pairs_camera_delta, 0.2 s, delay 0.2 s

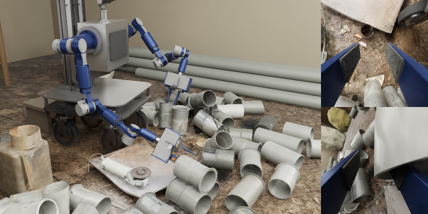R 142 245 1587, 88 47 2, -47 87 -14, 43. L 65 -29 1976, -30 95 4, -90 -30 33, 42. Camera 967, 0 -94 -34

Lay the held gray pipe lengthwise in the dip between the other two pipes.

R: position x=-52 y=-37 z=-5 rotation rx=+0.2 ry=-0.1 rz=+0.0 grip=+1 | L: position x=+0 y=+0 z=+0 rotation rx=+0.0 ry=+0.1 rz=+0.0 grip=+1
